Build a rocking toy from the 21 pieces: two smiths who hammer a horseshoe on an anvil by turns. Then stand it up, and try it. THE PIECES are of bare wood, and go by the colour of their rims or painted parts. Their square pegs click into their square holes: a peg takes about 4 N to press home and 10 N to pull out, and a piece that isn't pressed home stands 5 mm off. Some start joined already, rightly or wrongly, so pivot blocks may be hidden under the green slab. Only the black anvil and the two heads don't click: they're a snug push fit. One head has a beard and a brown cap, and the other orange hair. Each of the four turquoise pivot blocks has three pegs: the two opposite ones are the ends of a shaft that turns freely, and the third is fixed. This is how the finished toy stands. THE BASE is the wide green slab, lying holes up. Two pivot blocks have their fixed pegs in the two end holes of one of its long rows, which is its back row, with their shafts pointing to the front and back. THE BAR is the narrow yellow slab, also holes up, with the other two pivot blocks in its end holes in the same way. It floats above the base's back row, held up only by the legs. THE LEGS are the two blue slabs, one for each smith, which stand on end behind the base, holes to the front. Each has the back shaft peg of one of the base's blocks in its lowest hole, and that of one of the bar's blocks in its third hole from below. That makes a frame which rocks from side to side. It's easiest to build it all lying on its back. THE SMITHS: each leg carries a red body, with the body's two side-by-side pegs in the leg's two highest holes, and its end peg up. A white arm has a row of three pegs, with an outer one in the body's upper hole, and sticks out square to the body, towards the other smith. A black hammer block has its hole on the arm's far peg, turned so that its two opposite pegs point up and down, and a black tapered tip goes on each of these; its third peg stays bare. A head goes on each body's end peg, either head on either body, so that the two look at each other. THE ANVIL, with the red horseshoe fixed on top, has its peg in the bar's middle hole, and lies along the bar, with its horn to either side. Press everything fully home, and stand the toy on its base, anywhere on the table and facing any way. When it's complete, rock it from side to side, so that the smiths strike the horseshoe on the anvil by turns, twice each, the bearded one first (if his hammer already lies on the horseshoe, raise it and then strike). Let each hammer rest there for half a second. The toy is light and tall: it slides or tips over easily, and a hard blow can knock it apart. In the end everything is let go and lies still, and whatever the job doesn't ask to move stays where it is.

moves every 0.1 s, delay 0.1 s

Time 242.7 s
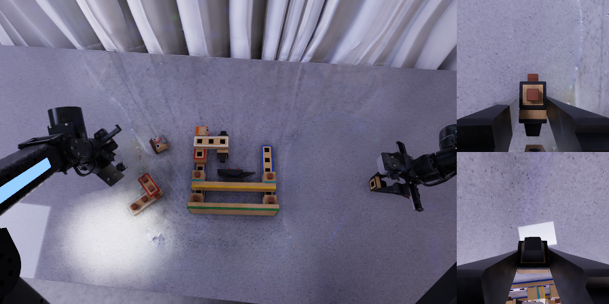C565 R584665299446584498491491401031 L409662324486588545576480562031

R477490500496505503490 L518488497501483484490
R477490500496505503490 L519488497501483484490
R476490500496506503490 L519488497500483484490
R477490500496506502490 L518488497500483484490
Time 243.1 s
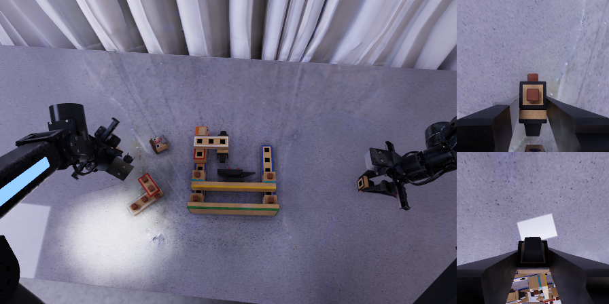C565 R575662298442581495485484402031 L415659323493590543556468576031

R477490500496505502490 L518489497500483484490
R477490500496505503490 L519489497499483484490
R477490500496506503490 L519488497498484484490
R477489500496506503490 L519487497498484484490
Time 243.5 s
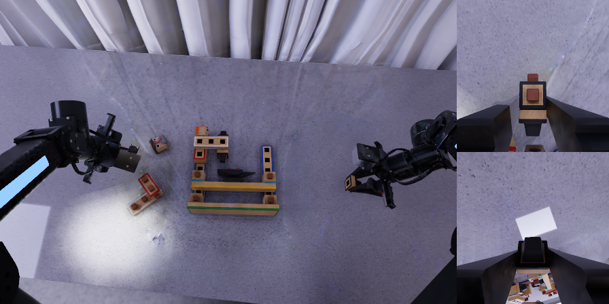C565 R566659298439579493480477405031 L421656322501592539533463587031

R476489501496506503490 L519488497498483484490
R476490501497505503490 L520488497497483484490
R476490500497505503490 L520488497497483485490
R477490500497505503490 L519487497496483485490
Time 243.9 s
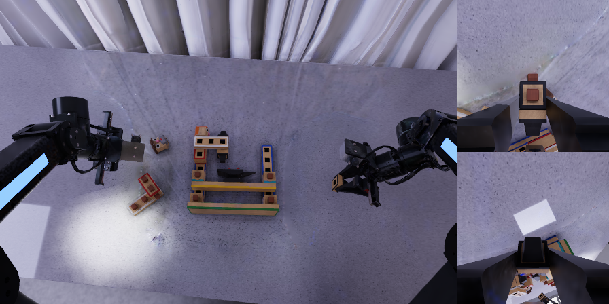C565 R557656297436576492476470408031 L427654320509593536508463593031

R477490501496506503490 L519487497496483485490
R476490501496506503490 L519487497495483485490
R476489501497506503490 L520487497495483485490
R476489501497505503490 L520487497494483485490
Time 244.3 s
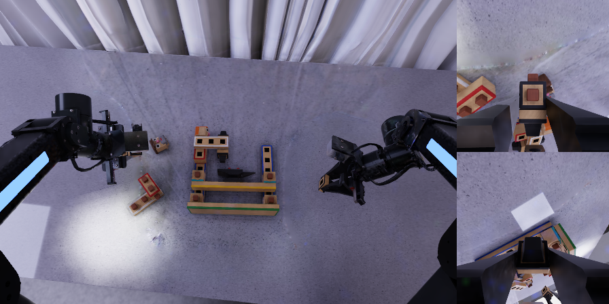C565 R548654296432573491471462412031 L432651319517593532483471594031

R477490502497505503490 L519488496494483485490
R476490501497505503490 L519487497493483486490
R476490501497506503490 L519487497493483486490
R476489501497506503490 L520487497493483486490
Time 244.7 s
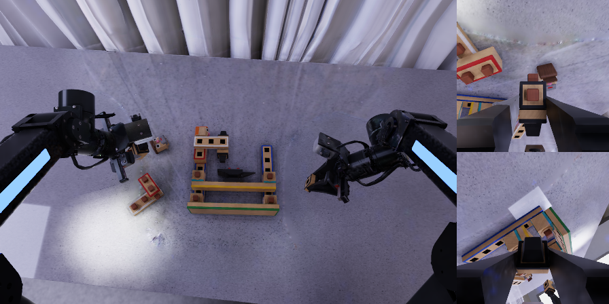C565 R538651296429570490468456416031 L438648318525593527460484590031

R477489502497506503490 L520488496492483486490
R477489502497505503490 L520486497492483487490
R476490502497505504490 L519486497491483487490
R476490501497506504490 L519487497491483487490
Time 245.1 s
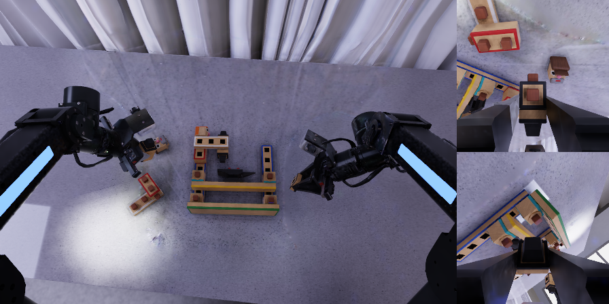C565 R529648295426567490464449422031 L443645317532592522441501580031

R476489502497506504490 L519487497490484488490
R476488503497505503490 L519487496490484488490
R476489502497505503490 L519488496489484488490
R476489501497506503490 L518490496489484488490
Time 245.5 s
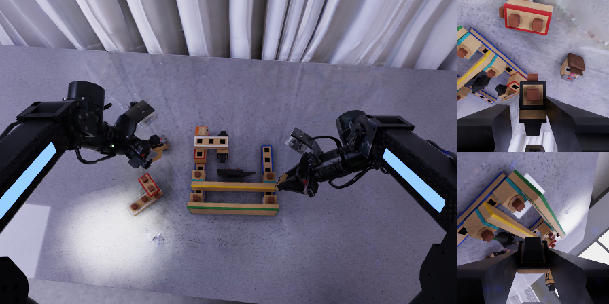C565 R520645294423563490462442428031 L449642315540590517427520565031

R476489502498506504490 L519489497489484489490
R475489503498505504490 L519489496488484489490
R476489503498505504490 L519489497487484489490
R476489503498505504490 L518489497487484490490
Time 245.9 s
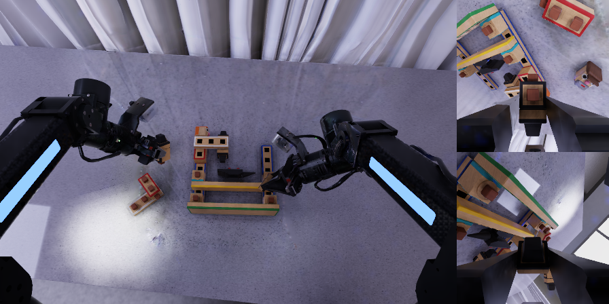C565 R511643293420559491460436435031 L454639314547587513419537545031

R476488503498506504490 L518489496487484490490
R475488503498506504490 L518489496487485490490
R475487504498506504490 L517489497486485491490
R476487504498505504490 L517490497486485491490
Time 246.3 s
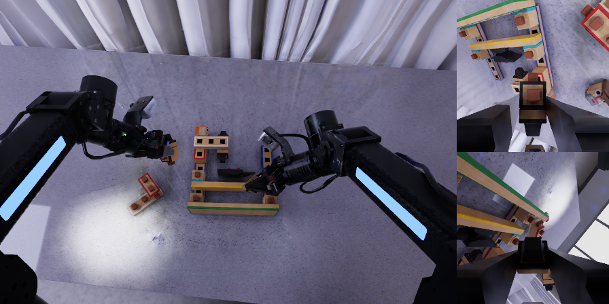C565 R502640293417556492458430442031 L459637313554584507417551521031

R476488504498505504490 L518490496486485491490
R476488503498505504490 L517489496485485492490
R475487503498506504490 L517489496485485492490
R475486504499506504490 L517489496485486492490
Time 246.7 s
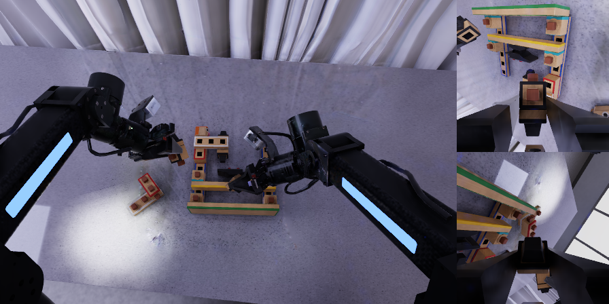C565 R493638292415552493457424450031 L465635311560580503420560495031

R475486505499506504490 L517490496485486493490
R485490506501504503490 L512492498490491495490
R487491509502503502490 L511493498490491496490
R487492511502503502490 L511492498489491496490
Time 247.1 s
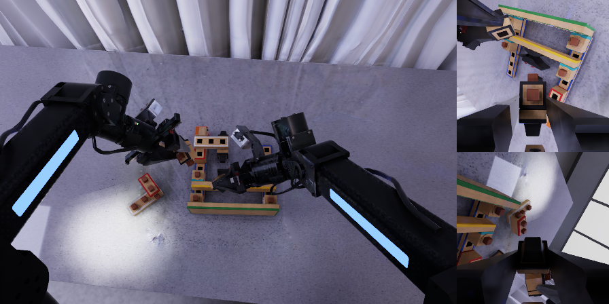C565 R486635292413549495457421457031 L469633310564577499425562475031

R486492510503502501490 L511492498490492496490
R492495511503502501490 L510493496492493496490
R495496511504502500490 L510495496493494497490
R497496510505501500490 L510494496494495497490
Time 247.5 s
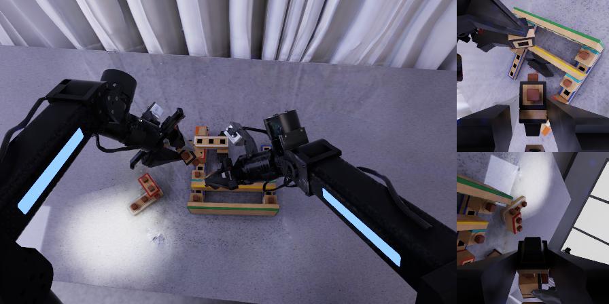C565 R483634293412548495458419459031 L472632308567575496430560461031

R497496510505501500490 L509493496495495497490
R497496509505501500490 L508493497496496498490
R498497508504501500490 L507494497
R499497507505501500490 L507494496
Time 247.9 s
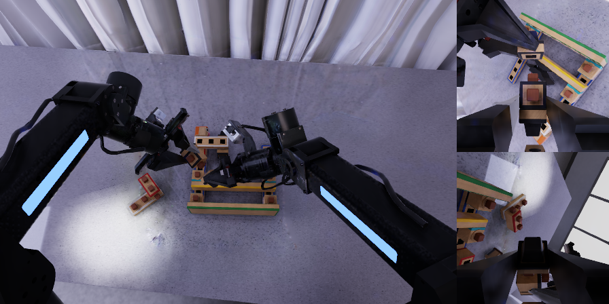C565 R482634294412548495458419459031 L474632307568573494433558454031

R499497507505501500490 L505494497
R499497507505501500490 L503494500
R499497507505501500490 L502494501
R500497505504500500490 L502494501
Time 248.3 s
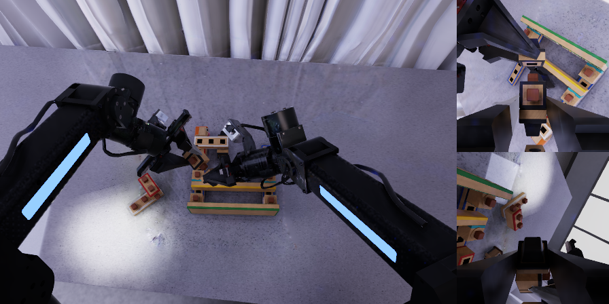C565 R482634295413548497458420457031 L475632306568573494433558453031

R500497503 L501494501
R500498502 L502494501
L501495500
L501497500
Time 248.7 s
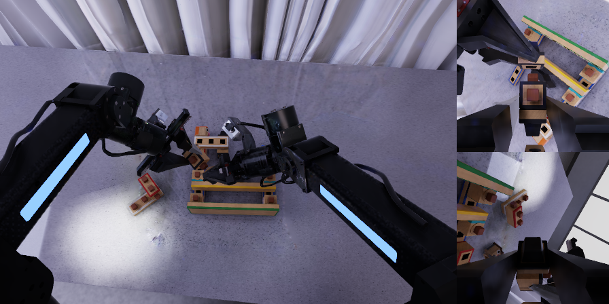C565 R482633296413548498458421455031 L475631306568573495434559454031

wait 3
R500502501499500501490
R499503503499499503490
R498502503499499503490
R498500502
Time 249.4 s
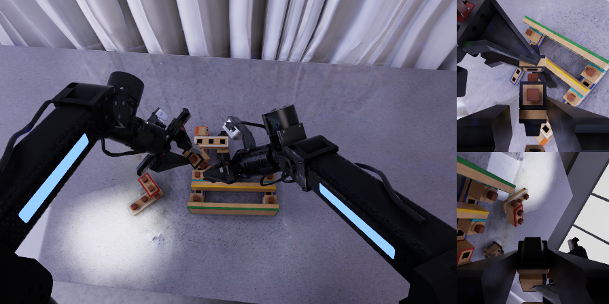C565 R482634297412547497459421455031 L475631306568573495434559454031

R497498501
R497499500
R498500500
R498500499
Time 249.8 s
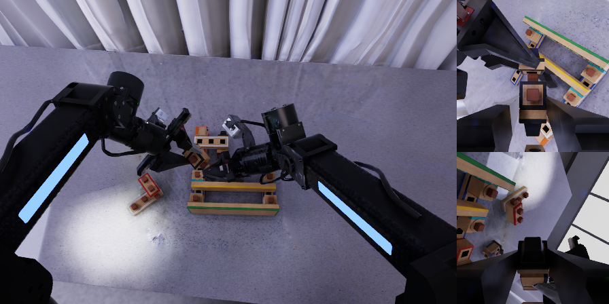C565 R481634298412547498459421455031 L475631306568573495434559454031

R498500499
R498500499
R497500500
R498500500
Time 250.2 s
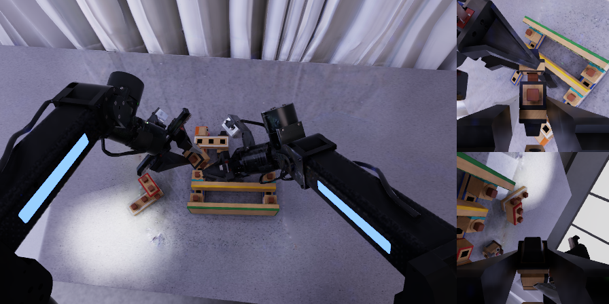C565 R481634298412547497460420455031 L475631306568573495434559454031

R498499500
hold
R498500500
R498500501
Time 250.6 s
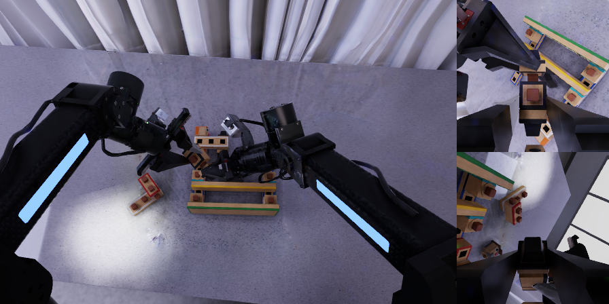C565 R481634298411546497460420455031 L475631306568573495434559454031

R498499502501500500490
R499499503
R499500502
hold
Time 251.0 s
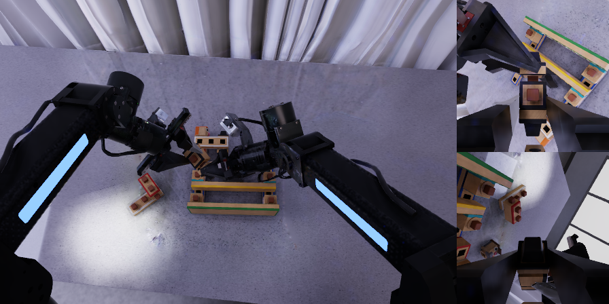C565 R480633299411546497460420455031 L476630306569572495434560454031

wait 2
R499500502
R498500503 L500500500
R497499506501501500490 L503499497499501498490
R496497509503501500490 L506498493497501497490
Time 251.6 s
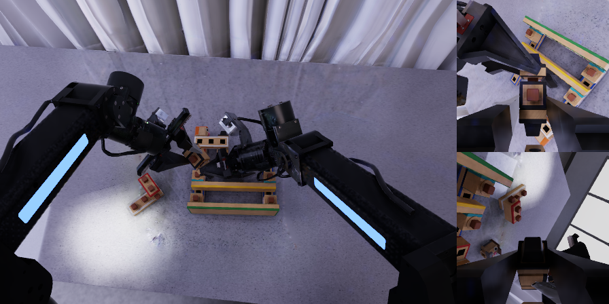C565 R480633299411546497460420455031 L475631306568573496434559454031

R497497509503501500490 L508497493497501496490
R498496509504501500490 L509496491496502496490
R499496509505502500490 L511496488495502495490
R499495510506502500490 L513495486494503494490
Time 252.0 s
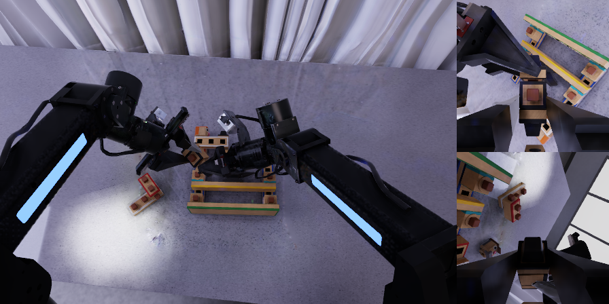C565 R479633300411546497460420455031 L475630306569573496434560454031

R499495511507502500490 L514495484493503493490
R499494512507502500490 L515494483492503493490
R499494512507502500490 L515494484492503493490
R499494512507502500490 L515494484492503493490
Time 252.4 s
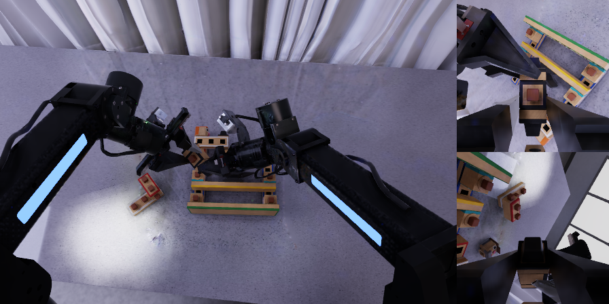C565 R479633300411546497461420454031 L475630306569573496434560454031

R499495512507502500490 L515495484492502493490
R499496512507502500490 L515496483492502492490
R499496512507502500490 L515496484492503492490
R499495512507502500490 L515494484493503493490
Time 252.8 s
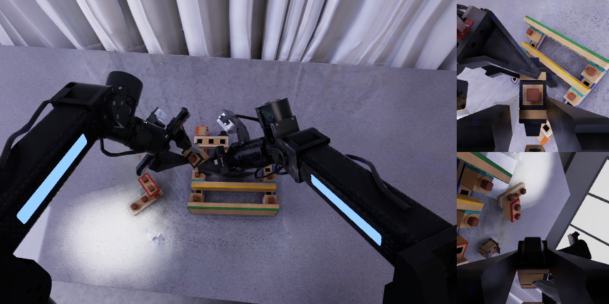C565 R479633300411546496460420455031 L475630306569573496434560454031

R499494512507502500490 L515494484493503493490
R499494512507502500490 L515494484493503493490
R499496510506502500524 L512496487494502494490
R499497508505502500524 L510496490495502495490
R500498504502501501517 L505498495498501498490
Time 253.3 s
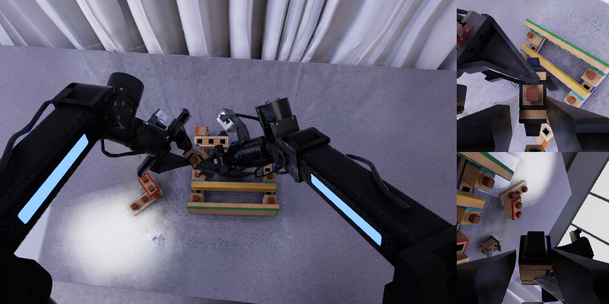C565 R479633302412548499458422453051 L476630304570571493435560453031

R498496499500499502500 L502499499500500499490
R498497497 L500501502501500500490
R498498496498498502500 L498502503501500501490
R499499496 L497502504502500502490
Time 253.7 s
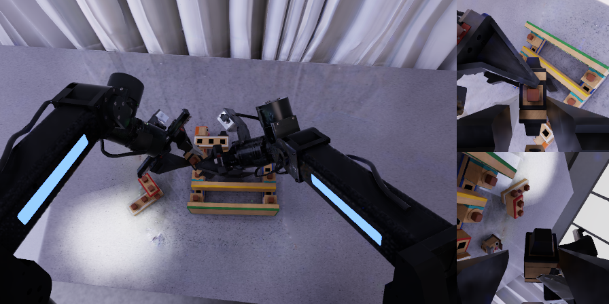C565 R479633301411547498460421453053 L476630304569572494434559453031

R500500496 L499501503
R500500497 L500500503
R500500497 L501500503
R500500497 L501500502
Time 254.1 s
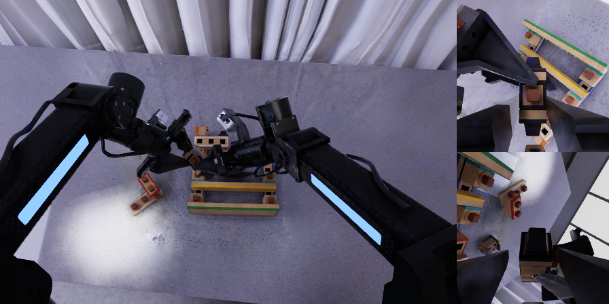C565 R478633301411546498460421453053 L476630305568573494434559454031

R500500497 L500500502
R500500498 L500500502
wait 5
R507496501
R515493501 L500500499
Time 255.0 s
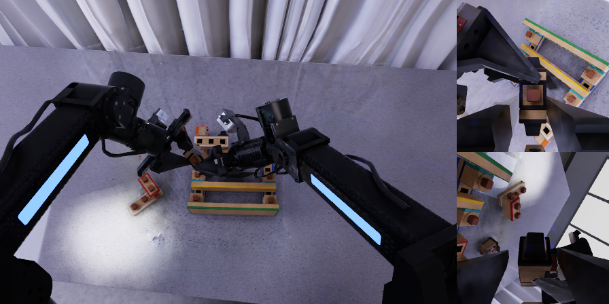C565 R479633300411546496461420455053 L476630305568573495433559455031

R524488503
R528484503
R522488502495503498500
R515494501488507496500
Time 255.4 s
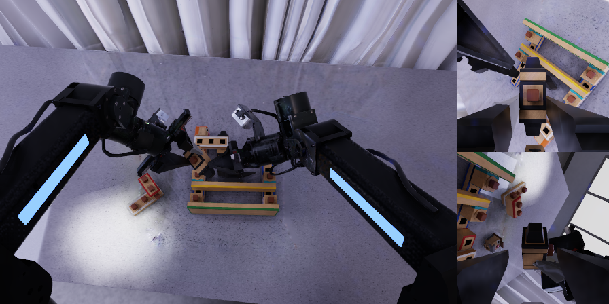C565 R488628301411546497459419457053 L476630305568573495433559454031

R510498501483509495500 L489495495496500503490
R511499503481510495500 L478490491493499506490
R512499504481511494506 L469494487491499509490
R512501503481511494506 L468501485490500509490
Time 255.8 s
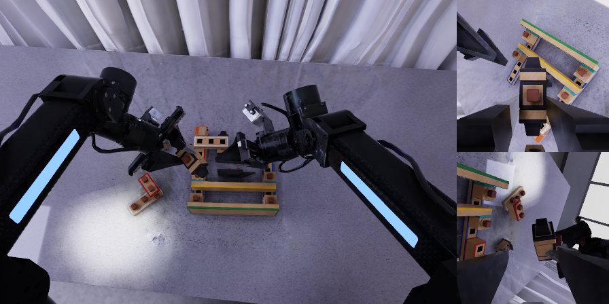C565 R491626301413549496453414480056 L469627304565576492431553451031

R512502503481511493500 L469508484489500509490
R512502503480511493500 L469511484489500509490
R512502503480511493500 L470514485490500509490
R512502503480511494500 L470516486490500509490
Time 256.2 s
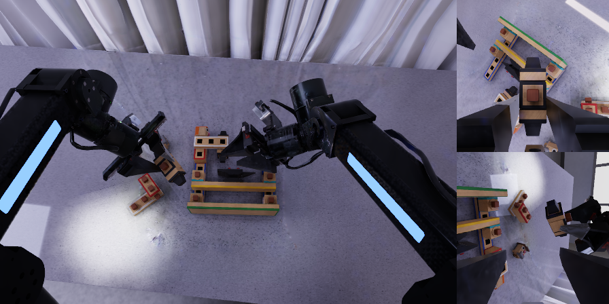C565 R495626301415553495447416507059 L457630300556581484427540445031

R513502502480511494500 L471517486490500509490
R513502502480511493500 L472519485490500508490
R513502502480511493500 L473520485490500508490
R512502502480511493500 L473521486490500508490
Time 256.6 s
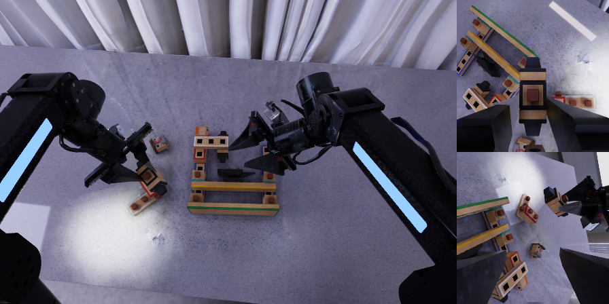C565 R499625301418556492445424534059 L447637296548584476424527441031

R512502502480511493500 L474522487491501508490
R513502501480510493500 L476523487491501507490
R513503501480510493500 L477525487492500507490
R513503500480511493500 L478526489492500506490
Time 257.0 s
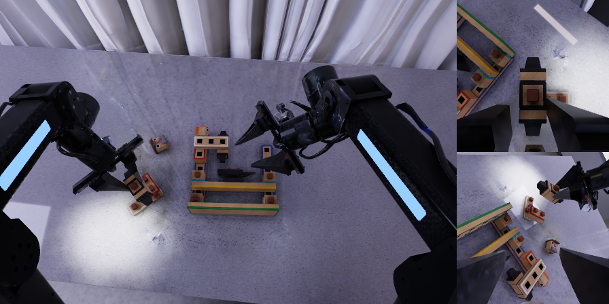C565 R503624302420559489446438557059 L438646292541585468422515439031

R512502500480510493500 L480526490493500506490
R511502500482509494500 L483524491494500505490
R510503499486507495500 L488518493495500504490
R509503499488506495500 L491515494496500503490
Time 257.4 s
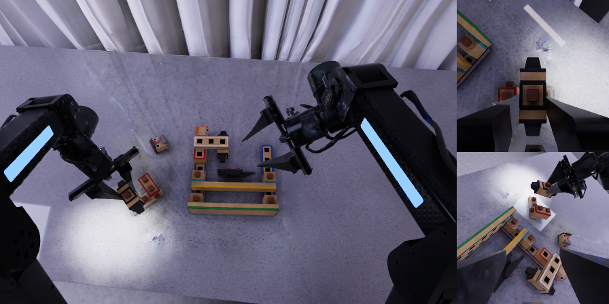C565 R506623302421560485451453573059 L431654290536586463422507438031

R508503500489505496500 L494514494497501503490
R507504500490505496500 L494513495497501502490
R506504499492504496500 L495511496497500502490
R506503499493503496500 L495509495497500502490
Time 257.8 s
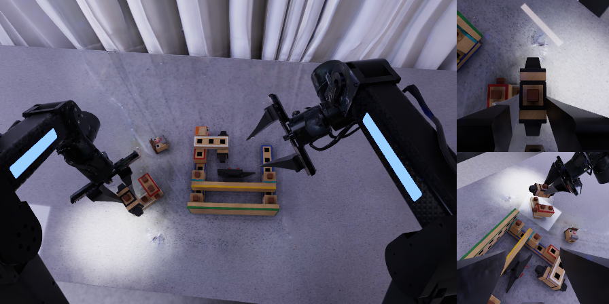C565 R507623302422560484454462580059 L430659290535586462422505438031

R506503500493503497500 L496507494497500502490
R508503500490505496500 L498507495497500501490
R510503500486507495500 L498508496497500501490
R509503499486506495500 L499507496
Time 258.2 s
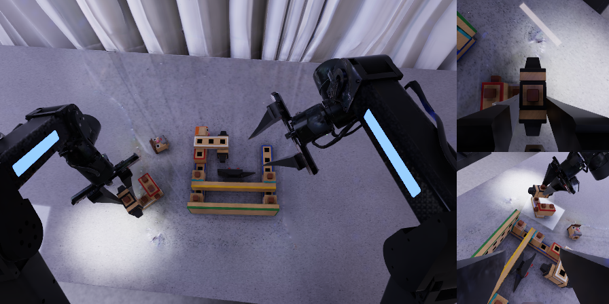C565 R509622302422560482458470586059 L429662290535586462422504438031

R507504498490504496500 L499504495
R504504498495502497500 L499502495
R504503498497501497500 L499501496
R504503499498500497500 L499500496
